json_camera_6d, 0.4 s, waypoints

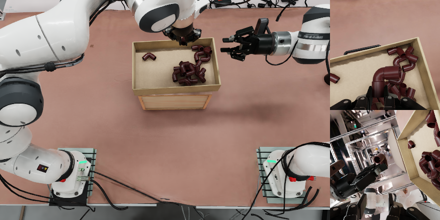R 229 -248 757, -100 1 4, 4 62 78, 40. L 74 -272 791, 13 13 98, 98 16 -15, 22. Camera 1047, -2 -32 -95
{"right": {"position": [0.229, -0.248, 0.757], "rotation": [0.013, -0.784, 0.620, 0.036, 0.620, 0.784], "gripper": 0.040}, "left": {"position": [0.074, -0.272, 0.791], "rotation": [0.172, -0.980, 0.102, 0.976, 0.156, -0.153], "gripper": 0.022}}

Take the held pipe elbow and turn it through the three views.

{"right": {"position": [0.109, -0.253, 0.759], "rotation": [0.011, -0.785, 0.620, 0.021, 0.620, 0.784], "gripper": 0.041}, "left": {"position": [0.003, -0.253, 0.756], "rotation": [0.731, -0.675, 0.099, 0.681, 0.714, -0.162], "gripper": 0.000}}
